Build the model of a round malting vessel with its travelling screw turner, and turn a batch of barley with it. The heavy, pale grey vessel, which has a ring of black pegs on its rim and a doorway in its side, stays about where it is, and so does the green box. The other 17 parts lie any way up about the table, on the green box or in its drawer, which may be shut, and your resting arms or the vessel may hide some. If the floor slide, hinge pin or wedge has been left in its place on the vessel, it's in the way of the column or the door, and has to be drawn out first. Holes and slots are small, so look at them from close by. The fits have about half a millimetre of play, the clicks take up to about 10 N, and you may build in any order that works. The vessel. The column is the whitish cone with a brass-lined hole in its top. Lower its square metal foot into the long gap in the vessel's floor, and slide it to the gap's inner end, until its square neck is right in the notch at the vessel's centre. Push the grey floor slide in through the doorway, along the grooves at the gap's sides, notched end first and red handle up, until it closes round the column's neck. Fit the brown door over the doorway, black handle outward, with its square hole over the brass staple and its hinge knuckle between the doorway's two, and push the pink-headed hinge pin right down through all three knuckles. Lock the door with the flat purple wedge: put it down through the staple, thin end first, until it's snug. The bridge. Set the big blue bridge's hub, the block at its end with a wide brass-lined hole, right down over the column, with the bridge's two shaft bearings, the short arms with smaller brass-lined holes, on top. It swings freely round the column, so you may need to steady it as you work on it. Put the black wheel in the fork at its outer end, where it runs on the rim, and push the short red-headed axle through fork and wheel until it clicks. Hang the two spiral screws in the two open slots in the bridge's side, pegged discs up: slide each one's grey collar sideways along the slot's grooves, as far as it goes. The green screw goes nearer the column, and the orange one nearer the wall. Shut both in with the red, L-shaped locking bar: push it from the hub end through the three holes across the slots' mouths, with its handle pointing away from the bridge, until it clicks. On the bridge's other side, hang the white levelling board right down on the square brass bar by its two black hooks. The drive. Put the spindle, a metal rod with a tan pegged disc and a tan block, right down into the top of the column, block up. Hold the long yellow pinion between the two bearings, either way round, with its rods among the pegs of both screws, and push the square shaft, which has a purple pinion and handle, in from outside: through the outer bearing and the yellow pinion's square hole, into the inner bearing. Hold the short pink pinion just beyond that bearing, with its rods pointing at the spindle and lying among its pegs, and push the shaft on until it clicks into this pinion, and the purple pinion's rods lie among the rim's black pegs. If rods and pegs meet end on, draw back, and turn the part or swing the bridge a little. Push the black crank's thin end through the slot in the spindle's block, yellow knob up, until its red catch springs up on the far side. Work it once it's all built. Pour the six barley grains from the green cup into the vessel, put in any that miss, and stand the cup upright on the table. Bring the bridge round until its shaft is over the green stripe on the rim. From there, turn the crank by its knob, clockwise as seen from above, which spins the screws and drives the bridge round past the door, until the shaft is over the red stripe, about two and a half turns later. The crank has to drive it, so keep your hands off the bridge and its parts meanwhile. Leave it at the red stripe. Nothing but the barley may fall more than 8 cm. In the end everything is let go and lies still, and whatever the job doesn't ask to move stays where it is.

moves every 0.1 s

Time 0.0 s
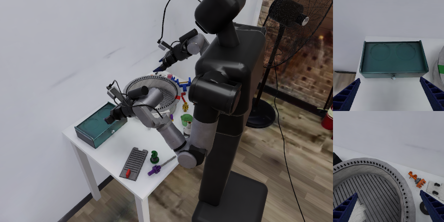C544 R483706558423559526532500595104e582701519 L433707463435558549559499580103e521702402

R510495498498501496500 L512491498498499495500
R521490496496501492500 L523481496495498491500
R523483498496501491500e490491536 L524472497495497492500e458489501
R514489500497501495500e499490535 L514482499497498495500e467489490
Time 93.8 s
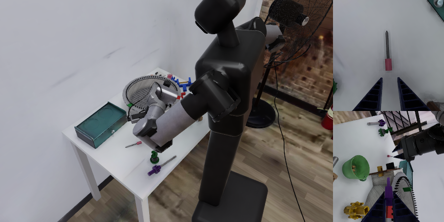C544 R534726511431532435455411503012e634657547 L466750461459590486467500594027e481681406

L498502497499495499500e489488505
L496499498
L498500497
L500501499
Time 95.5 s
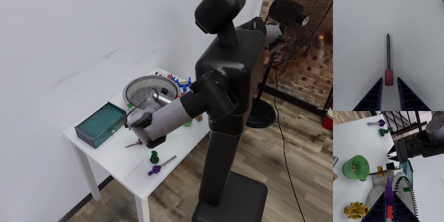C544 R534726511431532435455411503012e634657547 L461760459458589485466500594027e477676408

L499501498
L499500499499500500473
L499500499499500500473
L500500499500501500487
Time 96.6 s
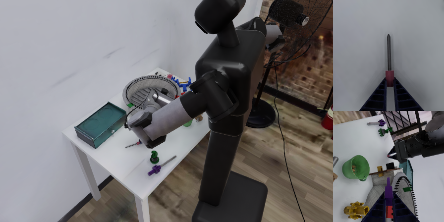C544 R534726511431532435455411503012e634657547 L461759458458589485466500594013e476675407

L500476500
L501474508506497494490
L504479512511494488490
L503482512513493488490
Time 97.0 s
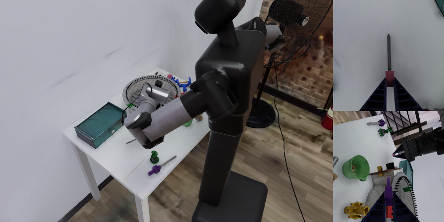C544 R534726511431532435455411503012e634657547 L463750461469595491461496592013e473670403

L505484512513493488490e494485481
L505485512512494487490e496487482
L502484512512494487490
L503486511512493487490
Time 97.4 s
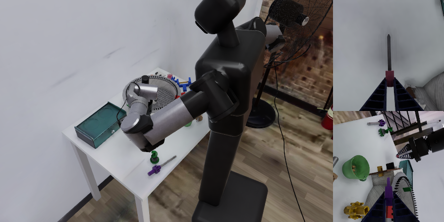C544 R534726511431532435455411503012e634657547 L466744465489599506451490587013e472666395

L503486511512492488490
L504486511512492487490
L503486510512493487490
L502486510511493487490
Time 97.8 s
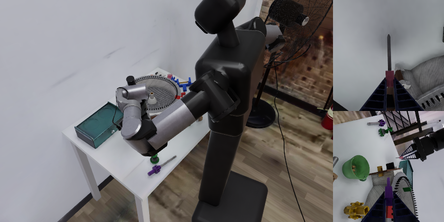C544 R534726511431532435455411503012e634657547 L468738470508597523440487579013e474665389

L503486511511493487490
L502486511512492488490
L502486510512492487490
L503486510512493487490
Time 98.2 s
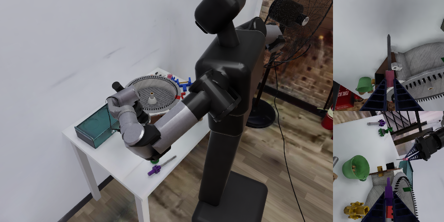C544 R534726511431532435455411503012e634657547 L471732475524588540430487570013e476666384

L502486510511493487490e510512493
L503486510511492487490e511513495
L504485511512492487490
L503486511512493487490
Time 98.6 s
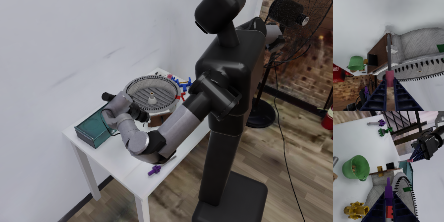C544 R534726511431532435455411503012e634657547 L472727478534577555422490562013e480670382

L503486511512493486490
L503486511512493486490
L503486511511492487490
L502494508508494491490
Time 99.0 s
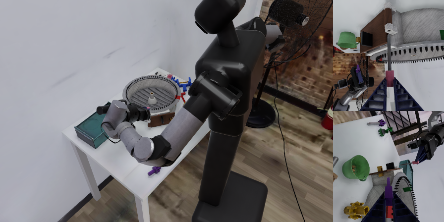C544 R534726511431532435455411503012e634657547 L475721483542557571415497552013e485675381

L501501505505497494490
L500504504504497495490
L500503503504498496490
L500501502502499498490
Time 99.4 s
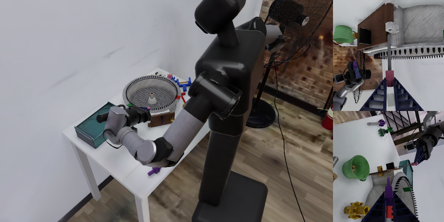C544 R534726511431532435455411503012e634657547 L475722484543551575413500550013e487678382

hold
hold
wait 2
L499501502
L499502502501499500490
